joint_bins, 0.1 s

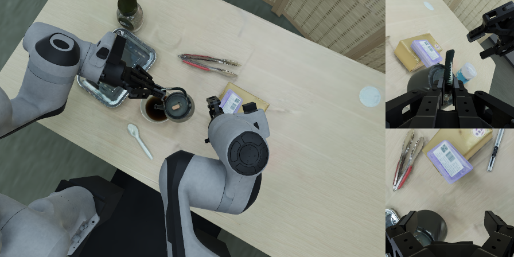R joints 23 -12 1 -150 12 155 14, 443 -41 230, 23 21 -95, -67 -67 -31, 85. L joints 0 0 12 -145 -71 108 54, 444 140 232, 12 -90 -43, -68 -39 62, 10. Camera 312 -34 1001, 11 5 -99, 45 -89 0

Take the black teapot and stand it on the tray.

128 132 127 132 127 125 121 254 131 133 131 134 132 123 127 0
